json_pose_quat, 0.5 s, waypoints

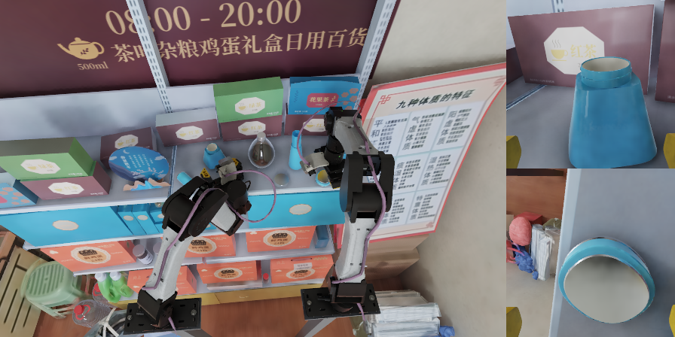R 377 -283 40, -6 1 -100, 98 20 -5, 86. L 438 85 45, 90 43 2, 43 -90 -5, 82. Camera -153 -19 867, 57 -2 -82, -7 -100 -3
{"right": {"position": [0.377, -0.283, 0.040], "rotation": [0.023, -0.633, -0.774, 0.015], "gripper": 0.086}, "left": {"position": [0.438, 0.085, 0.045], "rotation": [0.176, -0.687, -0.135, -0.692], "gripper": 0.082}}

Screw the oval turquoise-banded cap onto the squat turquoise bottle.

{"right": {"position": [0.385, -0.277, 0.023], "rotation": [0.001, -0.637, -0.771, 0.002], "gripper": 0.085}, "left": {"position": [0.467, 0.087, 0.045], "rotation": [0.153, -0.683, -0.132, -0.702], "gripper": 0.083}}
